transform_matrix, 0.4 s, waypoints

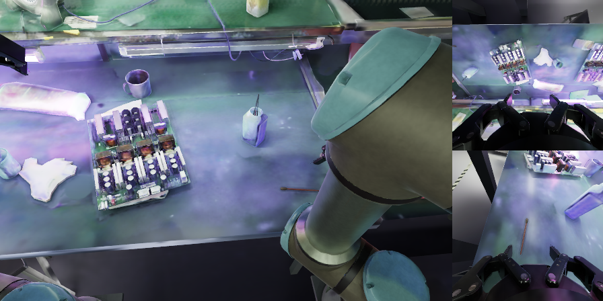R 335 -307 40, 14 47 -87, 99 1 16, 88. L 371 363 438, 50 -2 -87, 2 100 -1, 88. Camera -106 6 801, 59 -6 -80, -9 -100 1
right matrix: -0.079 0.988 0.136 0.335 0.882 0.006 0.472 -0.307 0.465 0.157 -0.871 0.040; gripper: 0.088
left matrix: -0.866 0.019 0.500 0.371 0.010 1.000 -0.021 0.363 -0.500 -0.013 -0.866 0.438; gripper: 0.088

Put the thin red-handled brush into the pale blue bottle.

right matrix: 0.139 0.988 0.073 0.311 0.857 -0.157 0.491 -0.310 0.497 -0.006 -0.868 0.045
